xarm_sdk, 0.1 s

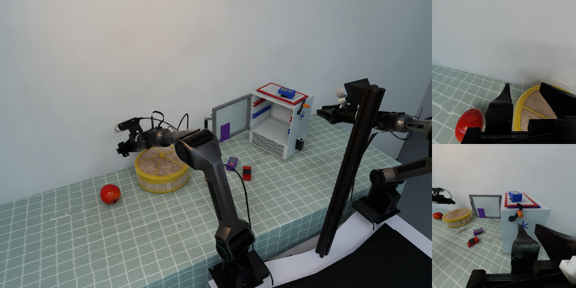R 299 -253 268, 92 35 -19, 35 -94 1, 29. L 558 446 161, 79 22 -58, 26 -96 -1, 66. Camera -441 580 841, 73 -37 -58, -45 -89 0
right.set_servo_cartesian([298.7, -253.0, 267.6, 177.9, -79.2, 22.7])
right.set_gripper_position(251)
left.set_servo_cartesian([558.2, 446.4, 160.5, -178.9, -54.9, 14.3])
left.set_gripper_position(570)

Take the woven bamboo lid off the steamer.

right.set_servo_cartesian([298.7, -253.0, 267.4, 178.0, -79.2, 22.6])
right.set_gripper_position(257)
left.set_servo_cartesian([554.7, 414.9, 159.8, -179.3, -46.7, 11.9])
left.set_gripper_position(513)
